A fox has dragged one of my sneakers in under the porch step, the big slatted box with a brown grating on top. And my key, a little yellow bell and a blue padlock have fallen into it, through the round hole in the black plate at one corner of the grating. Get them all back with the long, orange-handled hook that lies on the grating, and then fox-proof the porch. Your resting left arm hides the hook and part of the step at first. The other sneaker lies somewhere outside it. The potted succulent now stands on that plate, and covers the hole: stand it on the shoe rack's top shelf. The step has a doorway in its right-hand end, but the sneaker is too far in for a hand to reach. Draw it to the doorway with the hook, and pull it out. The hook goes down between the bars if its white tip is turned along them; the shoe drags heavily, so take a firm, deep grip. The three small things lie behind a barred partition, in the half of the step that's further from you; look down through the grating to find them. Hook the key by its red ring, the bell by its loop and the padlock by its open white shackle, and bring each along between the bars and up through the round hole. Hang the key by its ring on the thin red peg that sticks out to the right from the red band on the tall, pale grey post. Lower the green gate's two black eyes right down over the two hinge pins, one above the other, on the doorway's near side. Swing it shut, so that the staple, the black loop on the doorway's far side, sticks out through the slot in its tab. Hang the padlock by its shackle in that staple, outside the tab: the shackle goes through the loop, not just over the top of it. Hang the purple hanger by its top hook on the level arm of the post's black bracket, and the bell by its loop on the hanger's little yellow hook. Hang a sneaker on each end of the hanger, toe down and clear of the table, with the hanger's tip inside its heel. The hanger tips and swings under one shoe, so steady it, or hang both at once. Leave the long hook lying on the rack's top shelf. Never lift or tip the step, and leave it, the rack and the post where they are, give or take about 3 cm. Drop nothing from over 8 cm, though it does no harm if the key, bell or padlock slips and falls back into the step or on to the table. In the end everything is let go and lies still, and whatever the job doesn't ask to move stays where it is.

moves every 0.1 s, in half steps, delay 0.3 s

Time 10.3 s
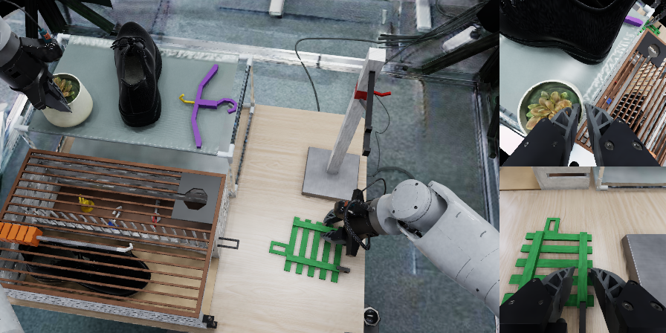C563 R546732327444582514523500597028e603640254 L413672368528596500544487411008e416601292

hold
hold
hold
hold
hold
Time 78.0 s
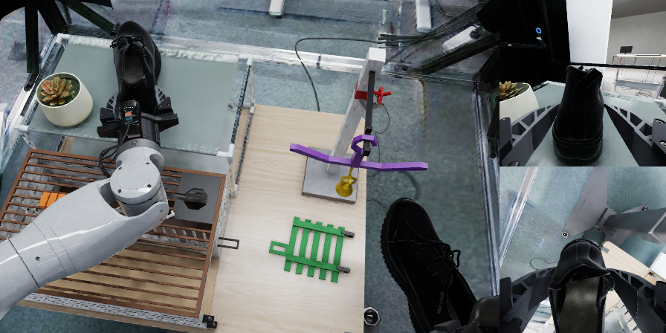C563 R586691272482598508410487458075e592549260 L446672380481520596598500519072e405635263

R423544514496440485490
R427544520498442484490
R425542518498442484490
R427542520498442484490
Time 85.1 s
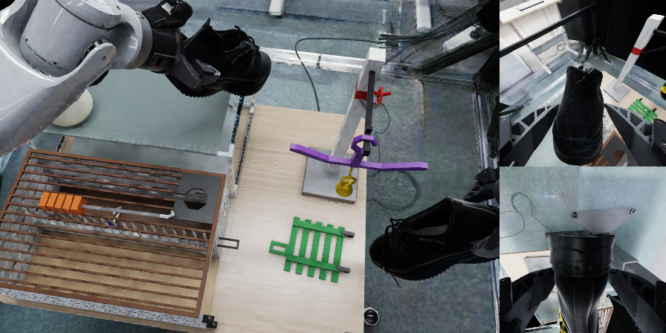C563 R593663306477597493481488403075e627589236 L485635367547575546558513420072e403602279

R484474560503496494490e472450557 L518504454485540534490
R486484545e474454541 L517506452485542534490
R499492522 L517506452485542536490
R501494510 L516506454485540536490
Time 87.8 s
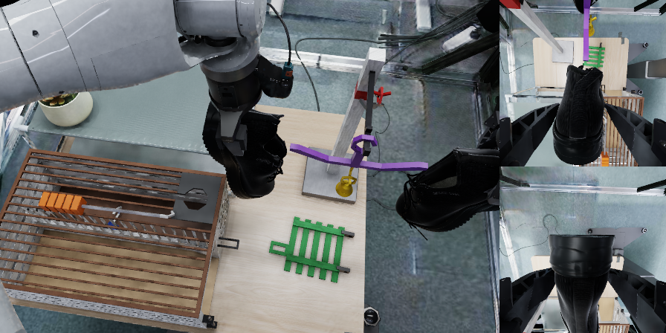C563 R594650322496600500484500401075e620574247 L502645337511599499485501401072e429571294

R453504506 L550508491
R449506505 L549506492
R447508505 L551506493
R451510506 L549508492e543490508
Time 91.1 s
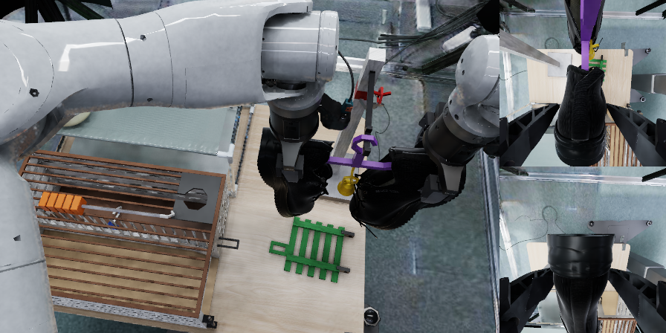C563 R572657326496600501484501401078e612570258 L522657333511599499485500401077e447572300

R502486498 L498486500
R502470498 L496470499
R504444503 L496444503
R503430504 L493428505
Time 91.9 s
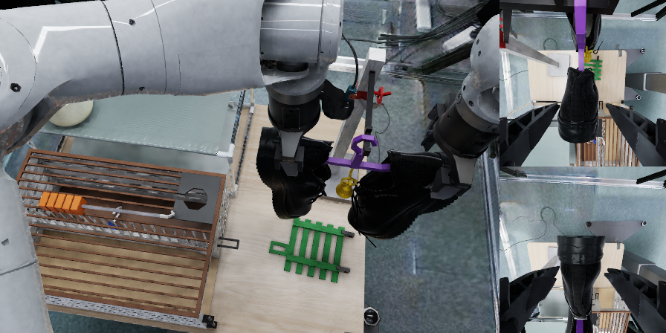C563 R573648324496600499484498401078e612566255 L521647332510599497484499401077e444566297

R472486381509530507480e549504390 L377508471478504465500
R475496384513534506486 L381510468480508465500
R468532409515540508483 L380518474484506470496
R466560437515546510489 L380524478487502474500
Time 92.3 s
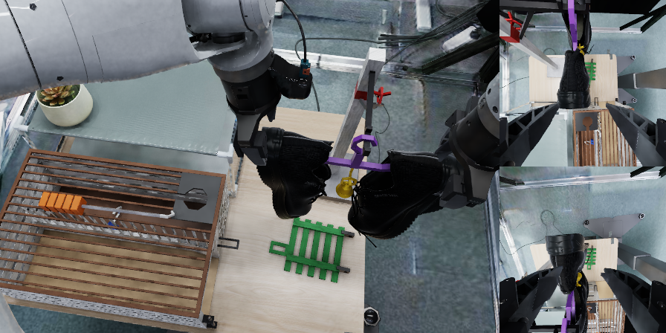C563 R571638312494600503471502404065e616562244 L507640330525596490480495402077e429564290

R477588461515558506488e488470468 L381534484490498481493e416568436
R474610466515566508493e488480500 L384540489494498483495e430568438
R467628473517574508492 L390546491498496486495
R465644475515582508495 L387550497499494490500
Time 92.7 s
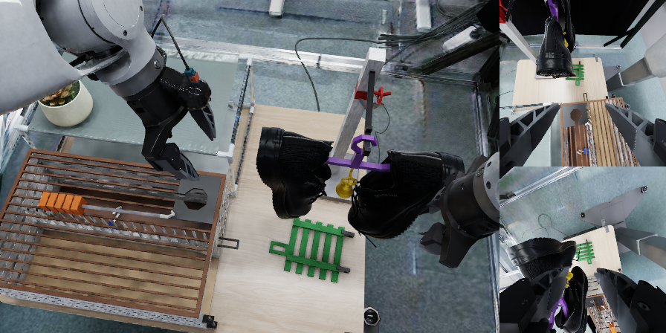C563 R564644299489598515449507415044e619561229 L483644325543588478474489404073e406575278

R461660477513588510493e461508640 L389556497501492494495
R463670473509590507495e448538679 L389560501504492497500
R462668471505582505494e437580697 L391562502504492499493
R451658473505572509500e430622690 L391564504504490501495
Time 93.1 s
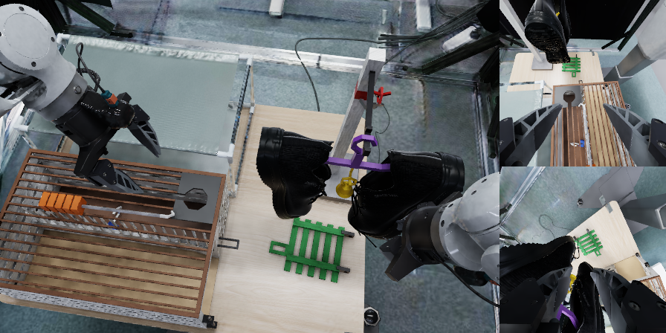C563 R556659300487594531424510436034e617561235 L460653323550584478474491404067e395586266

R440646482505562511494e422650661 L391566504506490501492
R435636489507554511500e417660622 L391566504506488501494
R438624496509548511495 L397562502506488501493
R443618500509544511500 L403558501506490501495
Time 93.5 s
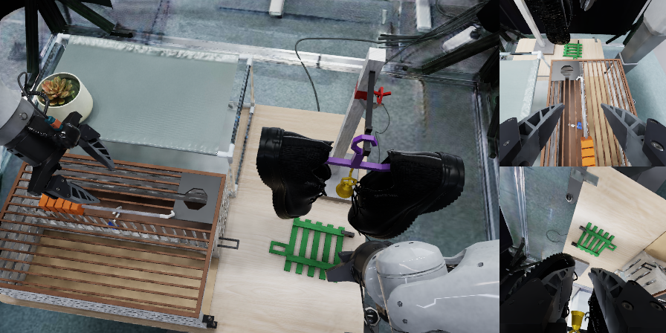C563 R549685301501590544402509485027e606574265 L438666324552584484478495402060e391592259

R463606507505528507500 L429542501504494501495
R480596511501514504500 L451528502502494500500
R496570514 L477512503
R500548512 L492506501
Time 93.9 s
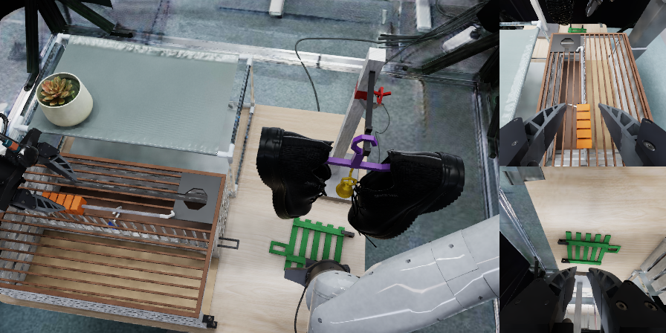C563 R539708302511587549402501519021e591601282 L419678324552585491484500401051e390595256

R499524508
R500508502
hold
hold
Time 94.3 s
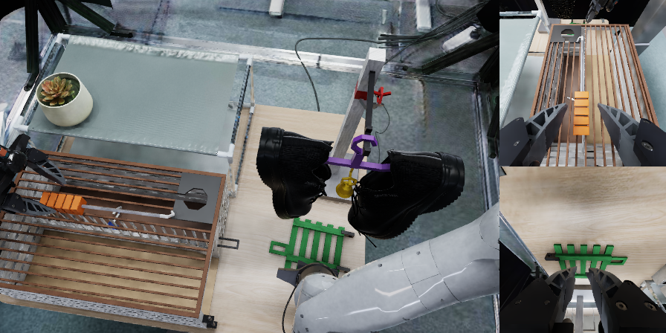C563 R538721304512587548403500524021e587612282 L414680324552585493486500401050e390596256

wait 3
R496514501 L500510500
R496526501 L500522500
R498540500 L498540498
R498546500500502498500 L496554497
R500538498 L497550496
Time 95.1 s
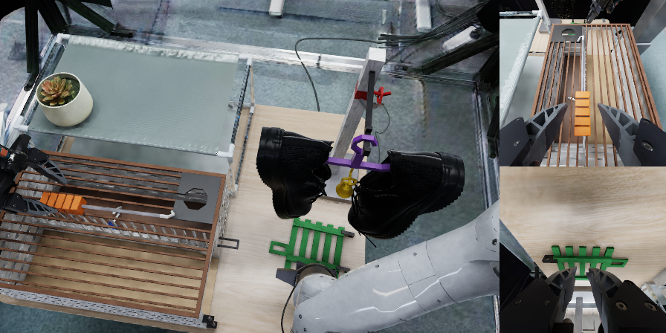C563 R537723304511587549403499523021e586614282 L415682325553585493486501401050e390596257

R500528498 L495538493
R502522500e503522490 L497518496498500502460
R502520500e503520490 L498508498498500502460
R502512498498502500479 L500502500500500500464
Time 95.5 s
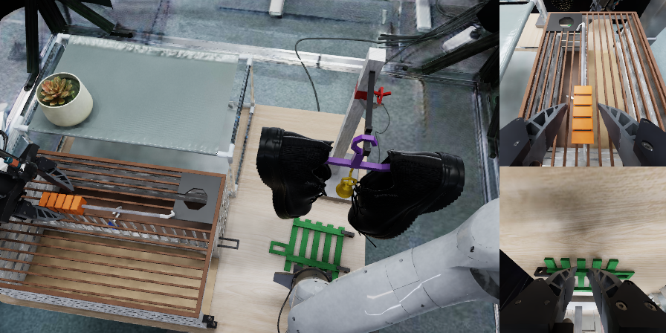C563 R537730304512586549403500524021e583620282 L414690325553585493486501401050e392596261

R502504500500502500479 L498500500500500500472
R500500502500502502487 L498500500500500500471
R500500502500502500487 L498502498500500500471
R500500502500500500487 L500502498
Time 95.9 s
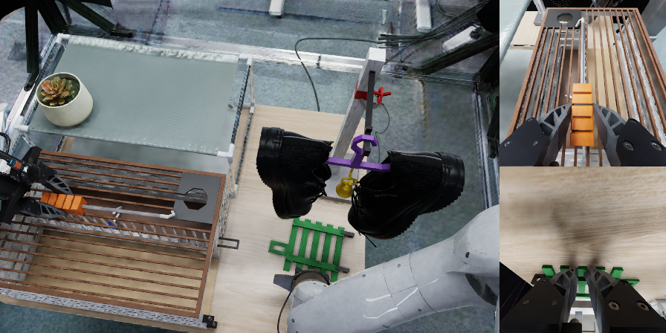C563 R537733304512587549403500524013e584622280 L414692325552585493486500401029e392596262

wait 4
R499488490 L502484498
R499476480 L506468497
R495446461496510501490 L513430522512508502490
R491422448492520503490 L516402545522516503490
R479400447483534508490 L514408577540528505490
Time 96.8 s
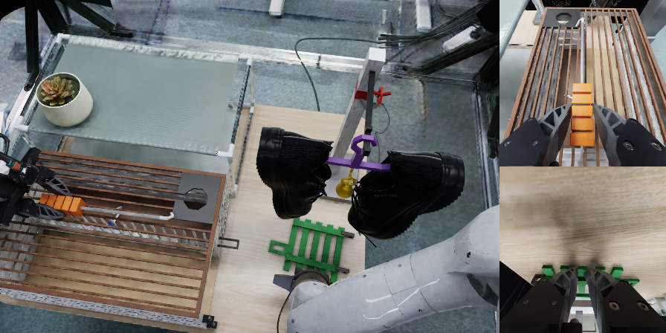C563 R537733304512587549403500524014e584622280 L414692324552585492486499401029e392596261

R478392451478546511490e529470496 L508430594553536511490
R473392462480548515490e531474492 L510436592555538511490
R471400462480548517490 L516430589555540511490
R467418473481546524490 L522426580555540511490
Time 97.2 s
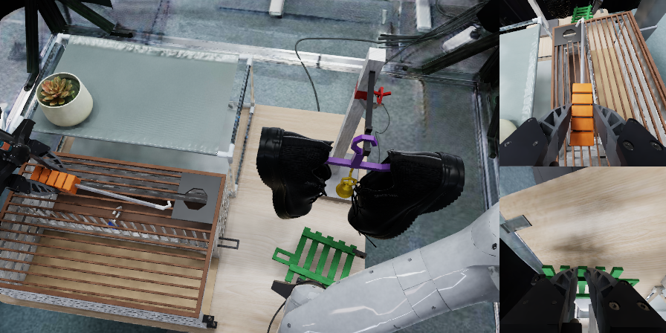C563 R536717292519591536410502543014e587616281 L415676333547588501471517406029e390594257

R464434483484546532490 L527422570553540511490
R465454487485544536490 L529422558553540511490
R463464491489542539490e552522455 L528422550555540511490
R462476495488542541490e550534444 L529424538553542511490
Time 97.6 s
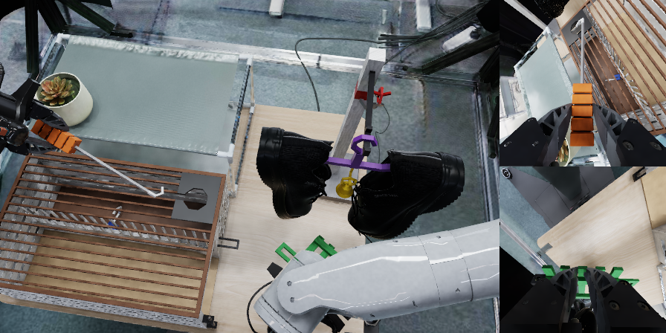C563 R530699285515598516430499571014e594613278 L417664350542588522444545431029e390593256

R464482501490540541490 L528424530551542511490
R464490501492538543490 L526428518551542511490
R464494501492536545490 L523434507551542513490
R464500501492536545490 L519442492551544513490
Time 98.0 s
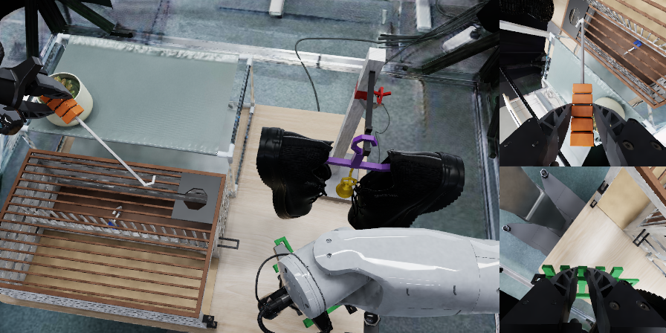C563 R522692284490599507456489589014e604619268 L422650359544580542423557471029e389595252

R463502503494538546490 L514446484548544515490
R462504501494536546490 L504456472546544516490
R464506501492536545490 L501462466548546517490
R463508503492536545490 L488476454546546518490e496504453
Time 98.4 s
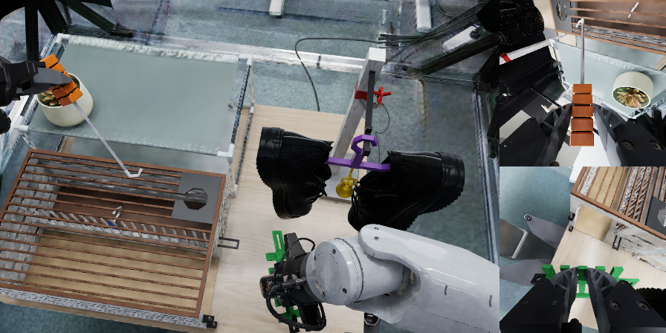C563 R514691287460591510485483597014e611630251 L426639359551568553415551517029e387599245

R465510505494536546490 L479486445542546520490e498496453
R465510503494534546490 L470502437537542523490
R467510504492534545490 L468508439536538521490
R461516505493530537490e466542435 L476506454526528514490
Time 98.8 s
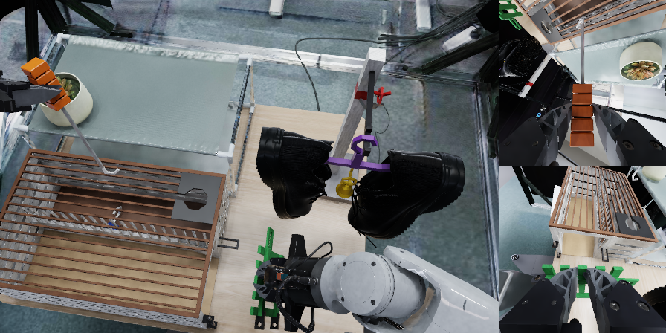C563 R506690290436574522516485598014e613639234 L425634351562557555423527558029e387603236

R451522504494526531490e454550449 L482504471517518508490
R452520500495514520490 L489500488510508503490
R462520497495502505490 L494498497
R476508501
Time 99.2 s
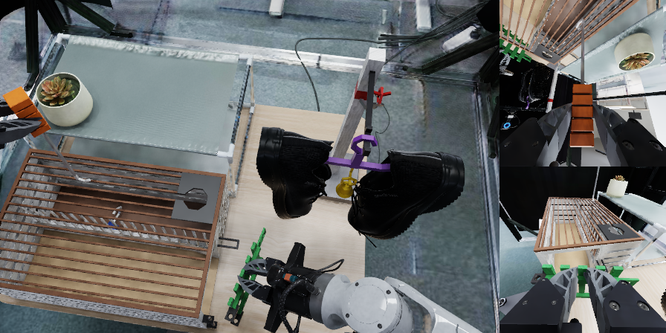C563 R498692293424553537541495591014e609646221 L420635340568554550439503579029e387604229

R490500501
R496498499
hold
hold
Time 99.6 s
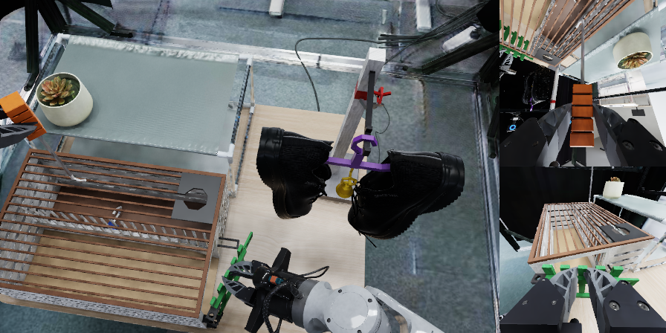C563 R492695293422550538544500590014e603651220 L419636339568553550440500580029e387604228

hold
R496498497 L502512502
R497500496502502500490 L502526502500500498490
R497500496 L502544500
R495500493500502502490 L498556500
R496500497 L500560500498504500490
R496500497 L500560502498508500490
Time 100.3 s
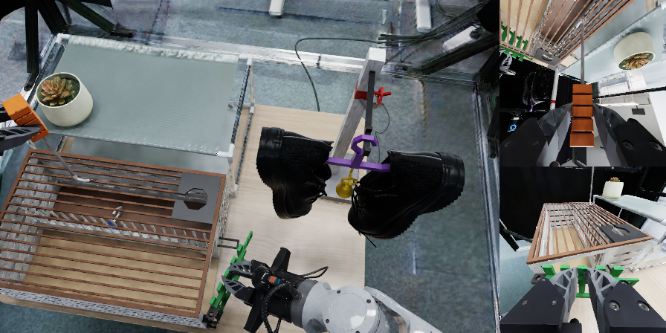C563 R492695293423550539545499589014e603651219 L419638339569552551441500580029e387604228

L498560486508514499490
L494560467518518498490
L493564475512518500490
L495564489504518501490e498480548
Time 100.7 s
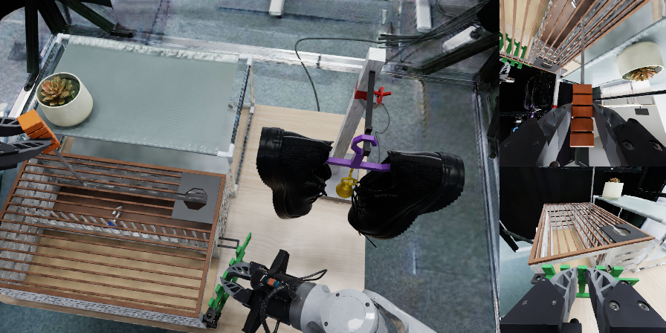C563 R491695292423550540545499589014e603652219 L420649339571550549445498583029e387603231

L500560498502520502490e501478567
L497566496499518504490
L496562499497516504490
L496558501496514503490
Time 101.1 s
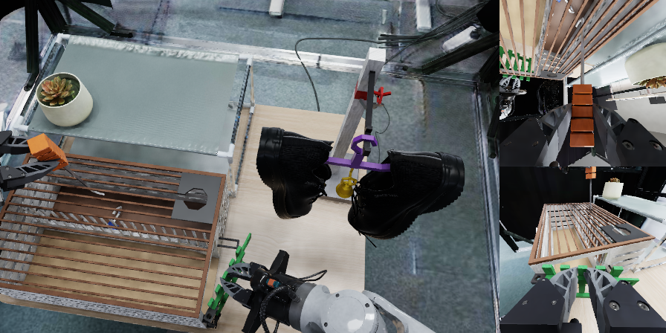C563 R491695292423550540545499589014e603652219 L419660336578545543456490590029e387601237

L497550504493508505490
L497546504491502505490
L497536506494500501490
L499534504
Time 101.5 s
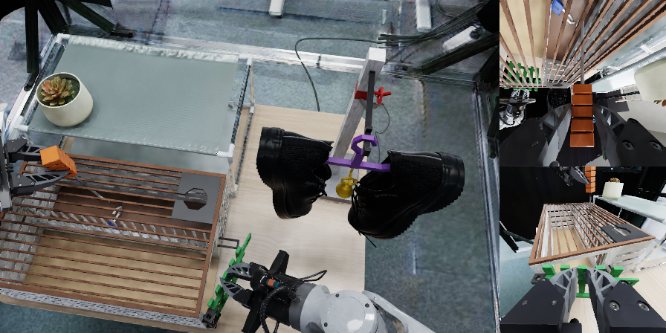C563 R491695292423550540545499589014e603652219 L420670336582546534467490594029e388600250

L498524500
L498510498
hold
hold
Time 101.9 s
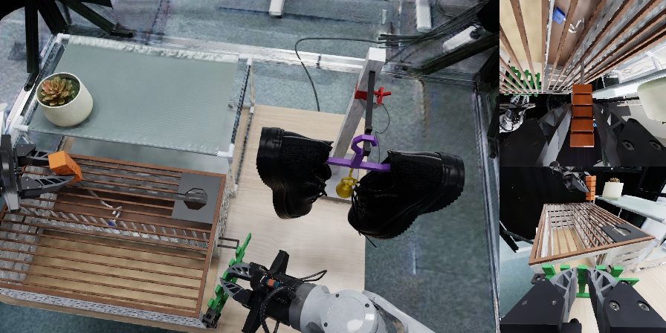C563 R491695292423550540545499589014e603652219 L420677337582548532467493594029e390600257

hold
R500504500500502500490 L506502501498500500490
R500508500 L512502502
R500508498 L520502501496500499490
R500508500 L522500501494500499490
R500508500 L522496501
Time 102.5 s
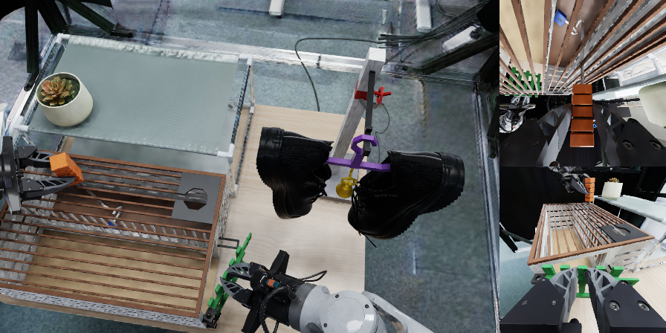C563 R491695292423549540546499589014e603652219 L420677337582548532467494594029e390600257

R500508498 L520492503496500501490
R500508498 L520490503
R500508500 L518488504498500500490
R500508500 L510482501
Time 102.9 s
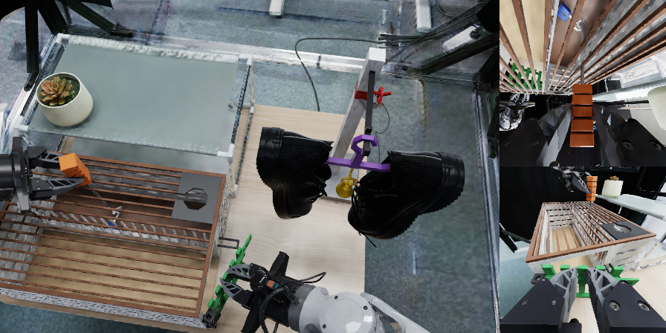C563 R491697292423550540546499589014e602652218 L423678337582549530467497594029e390600257

R500508500 L504472503500496500490
R500504500 L500462502
L501458504502496498490
L501456504502496498490
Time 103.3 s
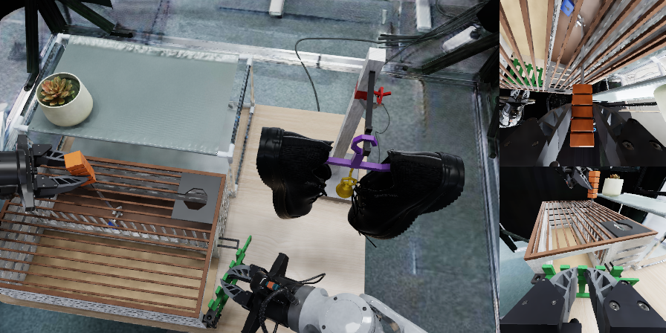C563 R491699292423549540546499589014e602652218 L426676337581551529466500594029e389599254

L502456502502496498490
L502454502504492499490
L502452502504490499490
L501446504502486498490
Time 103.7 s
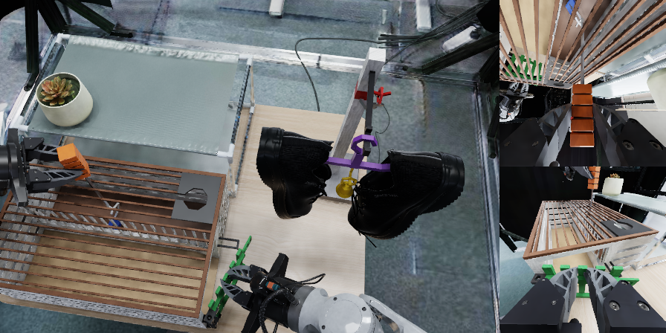C563 R491699292423550540546499589014e602652218 L426669337580551532463500593029e388600247

L503442506502480500490
L505440509500478500490
L509438509498478500490e500498456
L507446507500482500490e501494464
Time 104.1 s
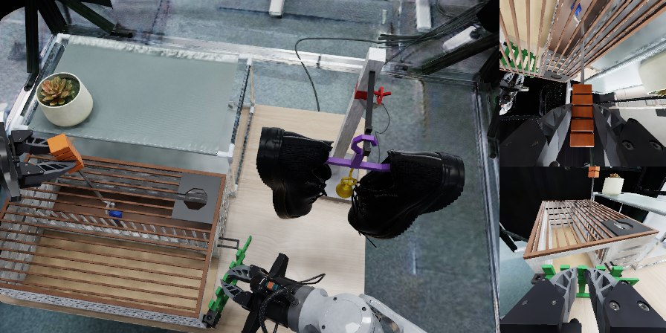C563 R491699292423550540546499589014e602652218 L426660337577551539455500589029e387601238

L504460499502486500490
L502478498502492500490
L502490500
L502496502
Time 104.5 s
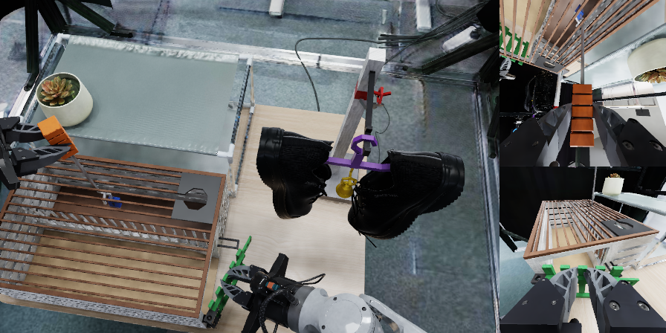C563 R491699292423550540546499589014e602652218 L426650338570552550442500581029e387602229

hold
hold
hold
hold
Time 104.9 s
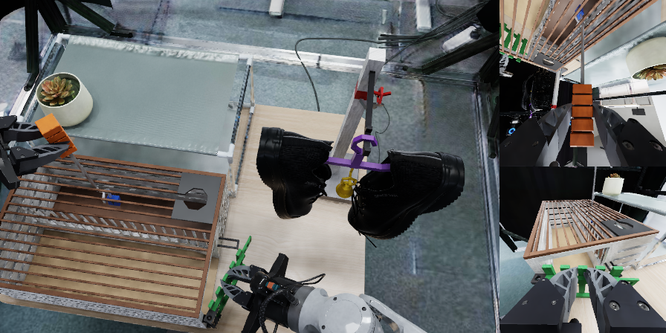C563 R491699292423550540546499589014e602652218 L427648338569551551440500580029e387602227

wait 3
R500508500 L510498499
R500516500 L520498499
R500520500498496500490 L543498494
R498520502498494500490 L560500490
